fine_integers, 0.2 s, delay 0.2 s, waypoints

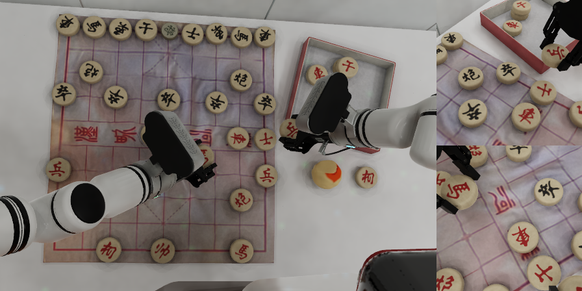R 322 -29 74, 18 31 -93, 86 -50 0, 45. L 268 147 84, 31 -49 -81, -84 -54 0, 45. Camera 153 209 870, 17 -11 -98, -1 -99 11
32219,-2948,7427,-25329,-14567,-4724,4474,26841,14719,8376,24016,-13206,7711,4490

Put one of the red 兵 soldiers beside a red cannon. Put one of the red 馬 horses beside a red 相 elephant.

30261,576,6927,-25474,-14329,-4810,3800,23889,18755,7376,24549,-12545,7766,3834
